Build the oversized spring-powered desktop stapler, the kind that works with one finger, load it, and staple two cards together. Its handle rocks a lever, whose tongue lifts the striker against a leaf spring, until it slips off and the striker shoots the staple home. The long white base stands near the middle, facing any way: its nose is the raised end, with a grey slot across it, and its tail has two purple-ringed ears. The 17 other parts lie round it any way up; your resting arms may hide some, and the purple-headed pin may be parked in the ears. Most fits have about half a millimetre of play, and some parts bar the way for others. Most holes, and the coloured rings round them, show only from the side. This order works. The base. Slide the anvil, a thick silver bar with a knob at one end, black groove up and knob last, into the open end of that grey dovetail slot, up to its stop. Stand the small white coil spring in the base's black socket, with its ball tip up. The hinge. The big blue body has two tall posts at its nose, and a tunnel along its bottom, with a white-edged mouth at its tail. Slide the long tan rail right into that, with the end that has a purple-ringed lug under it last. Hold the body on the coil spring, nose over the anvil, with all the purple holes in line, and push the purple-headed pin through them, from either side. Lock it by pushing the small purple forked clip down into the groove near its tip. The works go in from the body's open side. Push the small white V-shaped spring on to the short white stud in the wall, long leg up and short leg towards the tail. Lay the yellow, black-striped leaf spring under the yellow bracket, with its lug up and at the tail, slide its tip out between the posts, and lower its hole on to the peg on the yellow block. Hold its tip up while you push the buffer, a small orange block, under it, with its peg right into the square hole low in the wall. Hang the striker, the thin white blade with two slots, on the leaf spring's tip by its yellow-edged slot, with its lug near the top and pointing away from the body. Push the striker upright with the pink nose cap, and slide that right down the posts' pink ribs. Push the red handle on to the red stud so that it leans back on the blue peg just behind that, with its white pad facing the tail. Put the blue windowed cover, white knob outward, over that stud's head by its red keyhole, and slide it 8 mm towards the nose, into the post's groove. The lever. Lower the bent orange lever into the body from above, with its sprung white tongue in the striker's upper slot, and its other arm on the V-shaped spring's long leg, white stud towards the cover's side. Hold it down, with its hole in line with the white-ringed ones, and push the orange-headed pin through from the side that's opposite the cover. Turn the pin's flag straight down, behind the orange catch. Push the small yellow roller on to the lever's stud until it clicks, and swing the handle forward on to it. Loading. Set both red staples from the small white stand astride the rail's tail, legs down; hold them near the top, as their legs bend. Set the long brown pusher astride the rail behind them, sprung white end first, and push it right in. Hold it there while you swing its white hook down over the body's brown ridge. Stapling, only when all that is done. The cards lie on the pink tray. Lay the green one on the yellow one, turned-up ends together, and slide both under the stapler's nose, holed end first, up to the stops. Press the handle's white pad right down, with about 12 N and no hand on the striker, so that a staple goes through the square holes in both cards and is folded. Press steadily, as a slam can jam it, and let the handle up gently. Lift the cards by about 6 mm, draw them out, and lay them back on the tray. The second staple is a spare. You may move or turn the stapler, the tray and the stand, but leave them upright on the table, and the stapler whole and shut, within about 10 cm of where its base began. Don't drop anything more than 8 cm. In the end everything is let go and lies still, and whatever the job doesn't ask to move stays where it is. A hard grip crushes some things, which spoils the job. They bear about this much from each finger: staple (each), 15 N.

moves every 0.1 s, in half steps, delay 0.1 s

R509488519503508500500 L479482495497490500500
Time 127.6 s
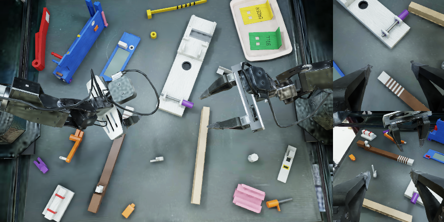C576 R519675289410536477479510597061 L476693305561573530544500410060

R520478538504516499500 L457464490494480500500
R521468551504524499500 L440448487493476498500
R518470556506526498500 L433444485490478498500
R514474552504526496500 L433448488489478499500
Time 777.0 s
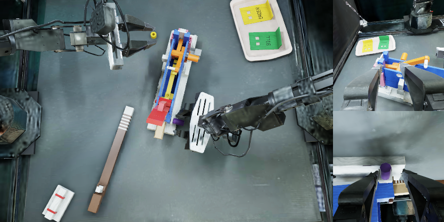C576 R501712293448585511477498403036 L490669343597520513512510401023

R512510513 L455558500505522506500
R523492511500504494500 L465574497501526510500
R529472506 L471584494497532511500
R524472503 L476568494495526510500
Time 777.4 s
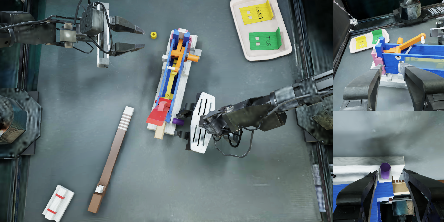C576 R503710294449585511475498403036 L484679343597523498495512401023

R530460500497504500500 L492558497494522508500
R539448495496506501500 L510554494493524507500
R536448495496506501500 L515548492494522505500
R531464499488514505500 L525534492494514502500
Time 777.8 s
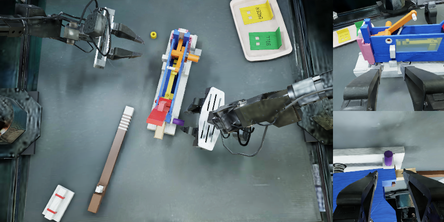C576 R507700294447584511472495404036 L485688342595526483481508402023

R527476506481524506500 L537522491497508503500
R523484511475532508500 L543518486
R519490512473534508500 L545516481
R519496515471534510500 L529510488
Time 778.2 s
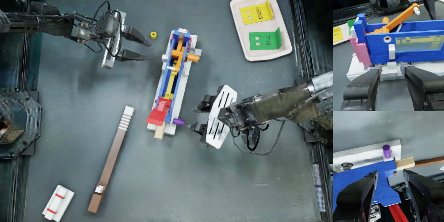C576 R511695295444582509458481411036 L491692341594527480478506403023

R517498517471534510500 L514506495
R515498516471534510500 L506502498
R515500516471534510500
R513500515468534510500 L502502496
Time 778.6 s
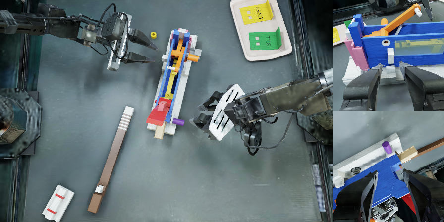C576 R514694298439579506444462426036 L493692341594527480477506403023

R513500515468534510500 L502502496
R513502518470534508500
R512504516470534508500
R513504515468534510500 L500502497
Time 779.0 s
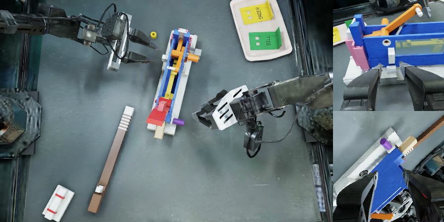C576 R516693300435576503435446447036 L493692341594527480478506403023

R513504515468534510500
R513504515467532508500
R512504516467532508500
R512504516465534509500
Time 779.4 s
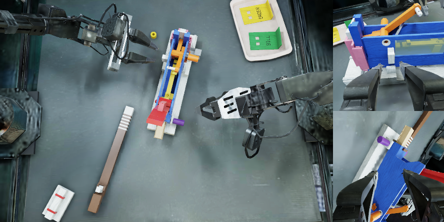C576 R519692302430571502431433471036 L493693341594527480478506403023

R512504516465534509500
R512506516467532508500
R510504518465532509500
R510504518464532508500
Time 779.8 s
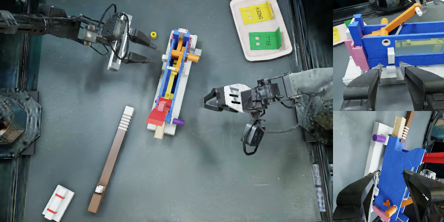C576 R521691304425567501433426498036 L493693341594527480478506403023

R512504519464534508500
R510504520463534509500
R511506522463534509500
R510504523464532511500
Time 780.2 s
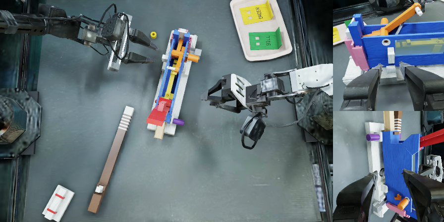C576 R523691307421562502441424525036 L493693341594527480478506403023

R511504522464530511500
R513504523464530511500
R510502523467528511500
R511504525467526511500
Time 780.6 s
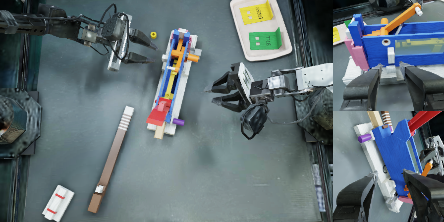C576 R525690309417555504454428552036 L493693341594527480478506403023

R511502525467526511500
R510502526467528511500
R511502528468528512500
R511504528464530513500
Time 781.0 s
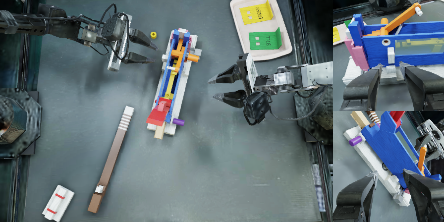C576 R527689312413549506469437571036 L493693341594527480478506403023

R511502530464530513500
R512504532464530513500
R514502533465530515500
R512502535465530515500
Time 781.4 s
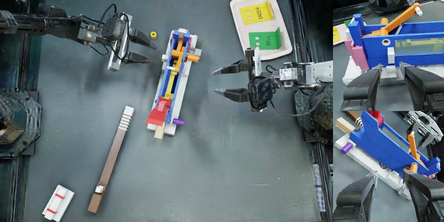C576 R528688316410542511488451586036 L493693341594527480478506403023

R513502536465530515500
R512504538466530516500
R512506540466530516500
R507508544466530516500
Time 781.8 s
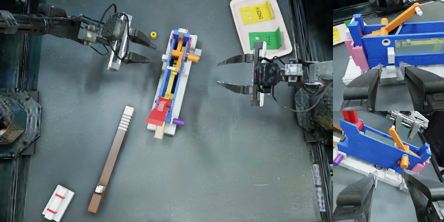C576 R530686321408534518507469595036 L493693341594527480478506403023

R506512548466530516500
R492518542477524513500
R483522532484516506500
R480524526489510502500
